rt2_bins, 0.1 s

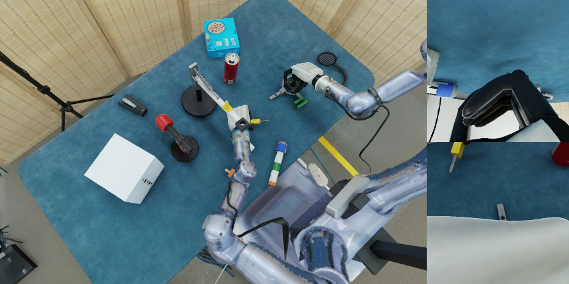R 422 -287 73, 23 58 -78, 94 -33 2, 31, tips -23 94 113, -43 117 139, -31 76 72, -48 78 65, -63 79 55. L 413 -86 39, -36 -63 -69, 87 -49 0, 15, tips 8 96 109, 30 110 137, 29 79 84, 44 75 72, 59 76 62. Camera 242 261 920, 22 -19 -96, -65 -76 0

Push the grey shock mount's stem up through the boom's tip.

0 132 127 121 112 134 140 158 128 128 128 128 128 128 128 128 128 128 128 128 128 128 128 125 149 134 124 136 130 255 128 128 128 128 128 128 128 128 128 128 128 128 128 128 128
